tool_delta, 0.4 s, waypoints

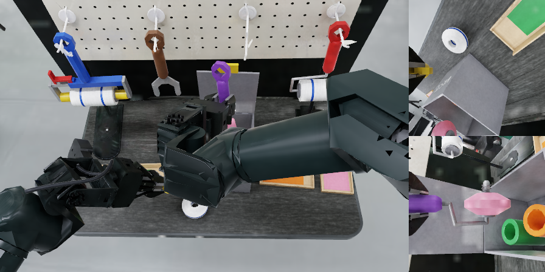R 9 586 440, 38 50 78, -92 15 35, 22. L -131 689 301, 65 71 26, 47 -65 60, 8. Camera 865, -5 85 52, 100 5 0

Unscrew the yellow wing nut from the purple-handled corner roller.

R518496520476474515478 L513479511520500522492
